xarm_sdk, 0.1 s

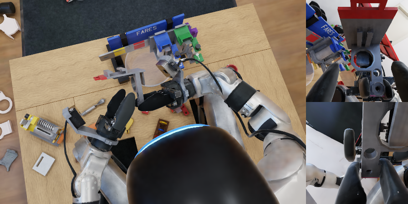R 231 15 416, -1 98 20, 49 18 -85, 21. L 265 41 420, 63 -75 22, -51 -18 84, 70. Camera 118 34 942, 21 -9 -97, -38 -92 0
right.set_servo_cartesian([230.8, 15.4, 416.0, -76.6, -29.0, -6.1])
right.set_gripper_position(214)
left.set_servo_cartesian([264.9, 41.4, 419.5, 75.4, -29.4, 47.3])
left.set_gripper_position(704)

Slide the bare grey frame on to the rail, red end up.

right.set_servo_cartesian([230.7, 15.4, 416.0, -76.6, -28.9, -6.1])
right.set_gripper_position(0)
left.set_servo_cartesian([262.0, 37.9, 418.5, 75.4, -28.7, 46.6])
left.set_gripper_position(713)
